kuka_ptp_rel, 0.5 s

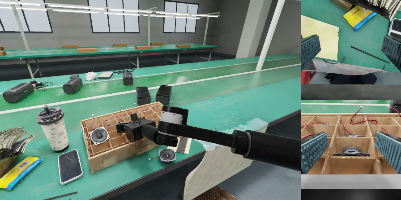R joints 0 87 -73 32 45 66, 680 111 94, 80 46 -38, 50 -87 0, 70. L joints -55 -2 -109 77 -126 118, 346 495 194, 28 1 -96, 63 -76 18, 84. Torso joints 0. Base. Camera 97 0 495, 90 0 -43, 0 -100 1

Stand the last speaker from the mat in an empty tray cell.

R: PTP_REL {A1 4.72, A2 -0.53, A3 -0.58, A4 7.64, A5 1.79, A6 -0.73}
R: GRIP(84.2)
